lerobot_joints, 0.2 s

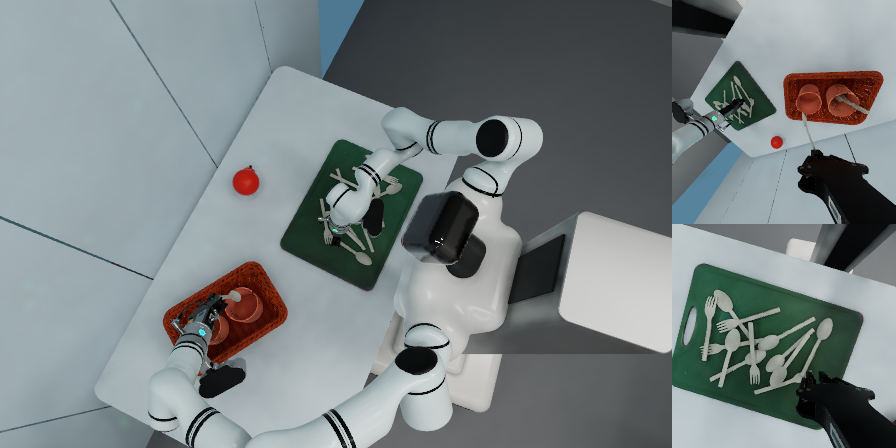R joints 52 113 -134 -82 -138 -87 55, 266 -63 73, 6 -1 -100, -24 97 -2, 17. L joints -58 -43 158 64 22 56 50, 442 240 318, 28 -52 -80, 60 75 -28, 1. Camera 138 242 1312, 11 -26 -96, -92 -39 0
{"right_j1.pos": 51.6, "right_j2.pos": 113.2, "right_j3.pos": -134.2, "right_j4.pos": -82.4, "right_j5.pos": -137.7, "right_j6.pos": -86.9, "right_j7.pos": 55.0, "right_grip.pos": 27, "left_j1.pos": -58.0, "left_j2.pos": -42.5, "left_j3.pos": 157.7, "left_j4.pos": 63.8, "left_j5.pos": 22.4, "left_j6.pos": 56.0, "left_j7.pos": 49.9, "left_grip.pos": 2}

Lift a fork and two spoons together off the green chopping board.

{"right_j1.pos": 51.7, "right_j2.pos": 113.1, "right_j3.pos": -136.6, "right_j4.pos": -81.6, "right_j5.pos": -137.2, "right_j6.pos": -84.3, "right_j7.pos": 61.7, "right_grip.pos": 26, "left_j1.pos": -59.4, "left_j2.pos": -42.7, "left_j3.pos": 158.4, "left_j4.pos": 61.7, "left_j5.pos": 24.2, "left_j6.pos": 57.2, "left_j7.pos": 50.8, "left_grip.pos": 0}
